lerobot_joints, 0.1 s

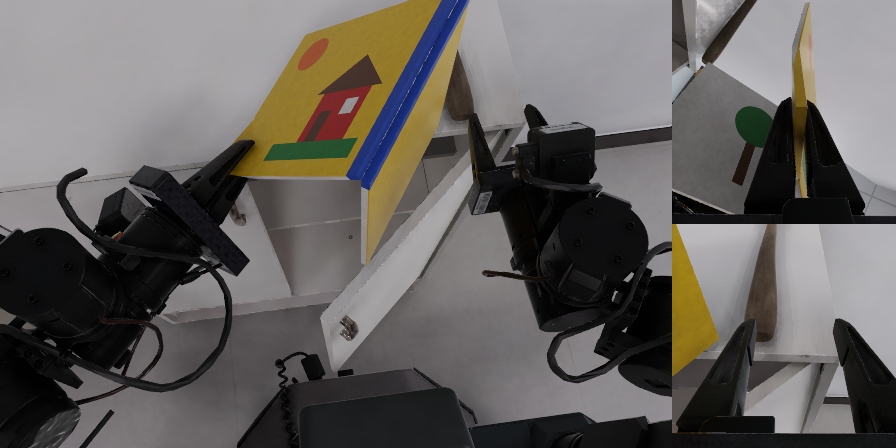R joints 54 88 -101 17 -52 1, 342 -158 48, 99 3 -16, 3 -100 1, 49. L joints -47 87 -113 25 4 -121, 317 81 92, 73 -68 -9, 49 42 77, 5. Camera 105 30 544, 30 -4 -95, -13 -99 0
{"right_j1.pos": 53.8, "right_j2.pos": 88.0, "right_j3.pos": -100.6, "right_j4.pos": 17.4, "right_j5.pos": -52.4, "right_j6.pos": 1.1, "right_grip.pos": 46, "left_j1.pos": -46.6, "left_j2.pos": 86.6, "left_j3.pos": -113.4, "left_j4.pos": 24.5, "left_j5.pos": 4.0, "left_j6.pos": -120.5, "left_grip.pos": 5}

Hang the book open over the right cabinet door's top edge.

{"right_j1.pos": 50.5, "right_j2.pos": 80.3, "right_j3.pos": -93.0, "right_j4.pos": 14.9, "right_j5.pos": -48.5, "right_j6.pos": -0.3, "right_grip.pos": 47, "left_j1.pos": -50.5, "left_j2.pos": 84.1, "left_j3.pos": -106.9, "left_j4.pos": 20.8, "left_j5.pos": 2.6, "left_j6.pos": -123.2, "left_grip.pos": 0}
